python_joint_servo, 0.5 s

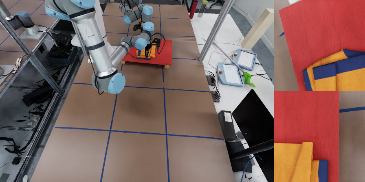R joints 37 -61 105 -83 118 71, 436 -148 150, 1 21 -98, -7 -98 -21, 33. L joints -29 -144 -89 -90 -117 -235, 399 -67 169, -7 -20 -98, 32 92 -21, 33. Camera 400 -1130 979, -3 57 -82, 100 6 0
right.servo_j([0.647, -1.070, 1.841, -1.456, 2.058, 1.248])
right.gripper.move(0.033)
left.servo_j([-0.513, -2.514, -1.552, -1.570, -2.049, -4.096])
left.gripper.move(0.033)

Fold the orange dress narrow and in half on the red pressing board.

right.servo_j([0.638, -1.059, 1.825, -1.447, 2.052, 1.254])
left.servo_j([-0.506, -2.526, -1.535, -1.580, -2.044, -4.101])
